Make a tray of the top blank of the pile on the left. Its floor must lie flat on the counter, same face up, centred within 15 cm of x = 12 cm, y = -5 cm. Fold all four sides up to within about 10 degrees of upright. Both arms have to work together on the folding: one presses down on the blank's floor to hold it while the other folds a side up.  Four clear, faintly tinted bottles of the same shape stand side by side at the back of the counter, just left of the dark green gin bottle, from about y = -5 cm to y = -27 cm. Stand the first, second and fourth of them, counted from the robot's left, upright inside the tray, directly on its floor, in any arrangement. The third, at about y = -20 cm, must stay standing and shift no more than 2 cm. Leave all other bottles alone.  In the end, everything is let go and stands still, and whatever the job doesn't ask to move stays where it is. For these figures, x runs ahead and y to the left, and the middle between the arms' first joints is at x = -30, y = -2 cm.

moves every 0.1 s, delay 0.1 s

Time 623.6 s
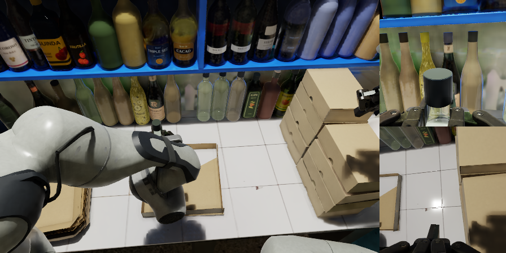C551 R608624358487594531599514502000e570583230 L471679393481516597598502519027e432571283

L499503493
L500503496
L500503499
L500503501
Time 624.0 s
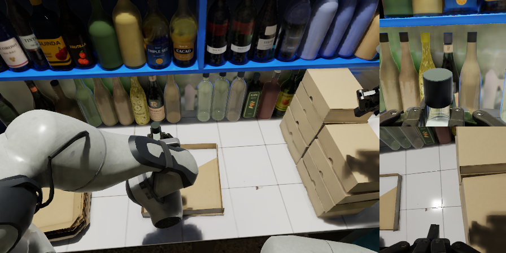C551 R608624358487594531599514502000e570583230 L471679391483516597599500517027e431571281

L500503501
L501503501
L501503501
L501503501
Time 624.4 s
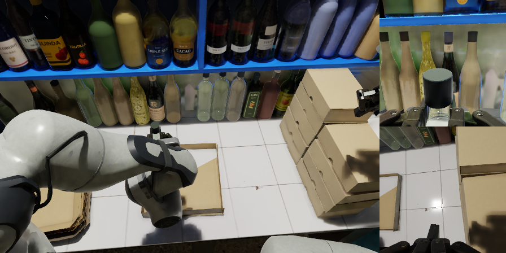C551 R608624358487594531599514502000e570583230 L470679391483517597598500517027e430571281

L501503501
L501503501
L501503501
L501503501
L501503501
L501503501499500500530
L501503501499500500530
L501503501499500500530
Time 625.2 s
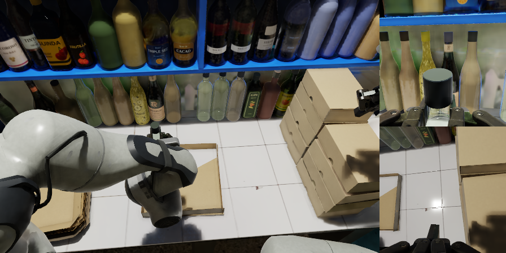C551 R608624358487594531599514502000e570583230 L471680390483517597599500517032e430571281

L500500502500499501521
L499498503501499501509
L498498503
L498498502
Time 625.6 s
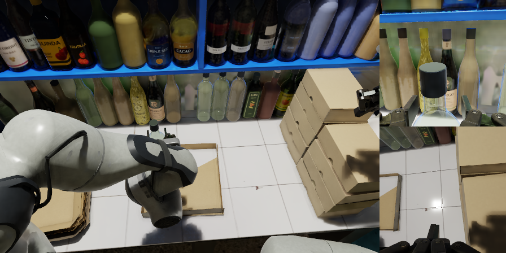C551 R608624358487594531599514502000e570583230 L471680390484518597599499516057e430571281

L497499502
L497499502
L497499501
L498500501
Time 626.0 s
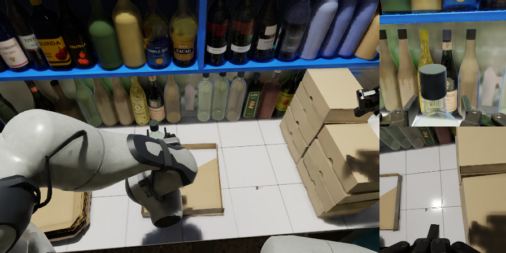C551 R608624358487594531599514502000e570583230 L471680391483518597599500517057e430571281

hold
L501501486
L503500473
L509499459
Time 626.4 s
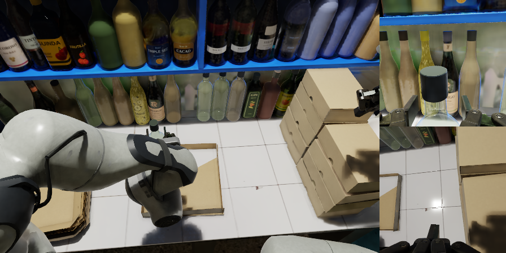C551 R608624358487594531599514502000e570583230 L471680390483518597598500517057e431571280

L515497450
L535494460
L552491475
L562491499
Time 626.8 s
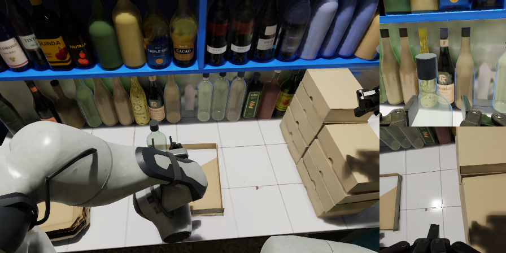C551 R608624358487594531599514502000e570583230 L478680380483518597599501517057e432571279

L568496518
L562505540499499500500
L556512554498499500500
L548516565498500500500
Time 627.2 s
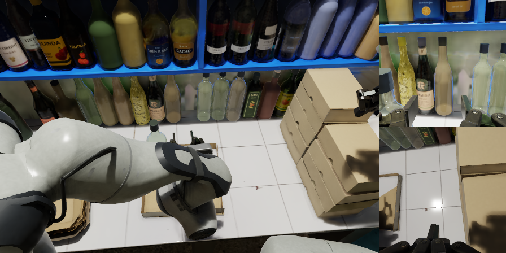C551 R608624358487594531599514502000e570583230 L496675384485516598599500515057e438572283

L544516573
L543515576499503500500
L544513576499504500500
L544511575499505500500
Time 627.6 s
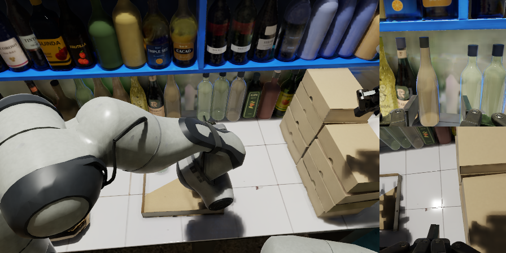C551 R608624358487594531599514502000e570583230 L508677407485516598599500515057e449579297

L544510574498505500500
L537510575498504500500
L531509576499504500500
L522509567499503500500
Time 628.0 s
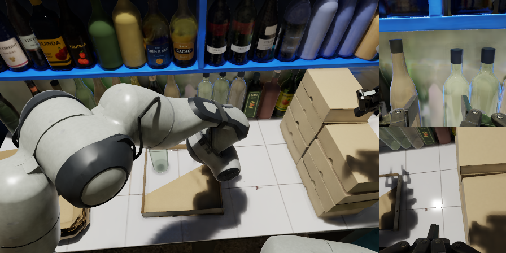C551 R608624358487594531599514502000e570583230 L516677429487517598599501513057e455587308

L516510556499503500500
L514509535499503500500
L514507518500503499500
L515505505500504499500
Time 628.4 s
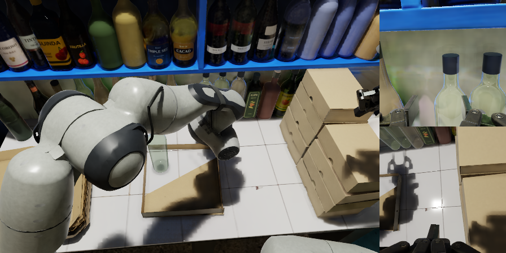C551 R608624358487594531599514502000e570583230 L517678442486517598599501514057e457593315

L514504500500504499500
L513503498500504499500
L512503498500503499500
L510503498
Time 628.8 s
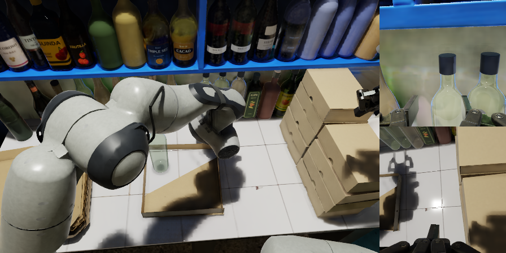C551 R608624358487594531599514502000e570583230 L518679443488517598599501512057e457594316

L508503499
L505503500
L502502501
hold
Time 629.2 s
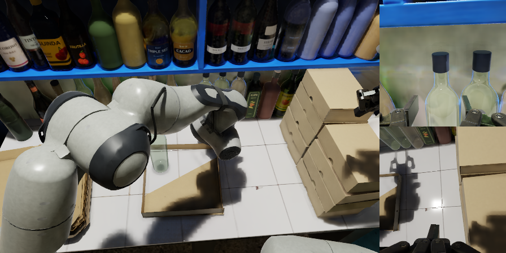C551 R608624358487594531599514502000e570583230 L520679442490517598599501510057e458594316

L498500501
L498499501
L498499500
hold
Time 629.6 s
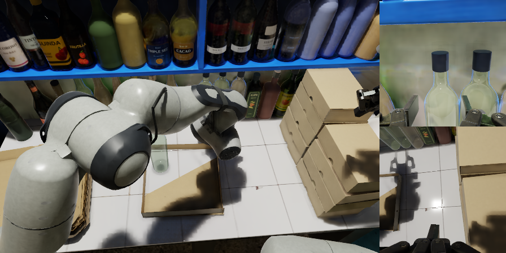C551 R608624358487594531599514502000e570583230 L520680443490517598599500511057e458595316

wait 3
L498498511
L496498523
L495498535
L495500543
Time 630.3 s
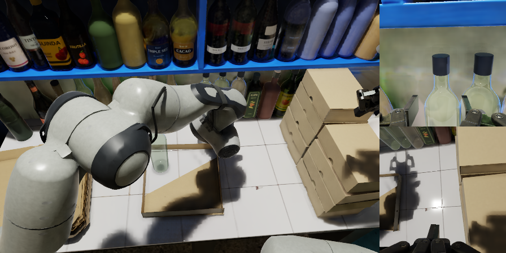C551 R608624358487594531599514502000e570583230 L519678446490516598599499510057e458596318

L496503544
L497504542
L499505530498500503500
L500504527498500503500
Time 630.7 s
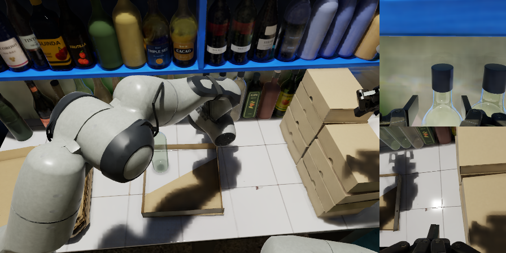C551 R608624358487594531599514502000e570583230 L518678457490517598599498511057e458599322

L500503524499501503500
L500502520
L499502515499500502492
L499502510498500502492
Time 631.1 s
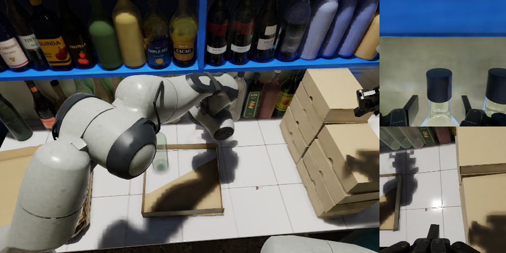C551 R608624358487594531599514502000e570583230 L518678462490516598599498510056e459602324

L500502507498500503492
L499501505498500503500
L498501504498500503500
L498502504
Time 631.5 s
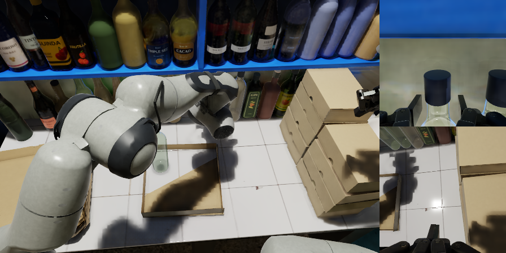C551 R608624358487594531599514502000e570583230 L518678463490516598599498510049e459603325

L498502504
L499503503
L500502501
L500502499
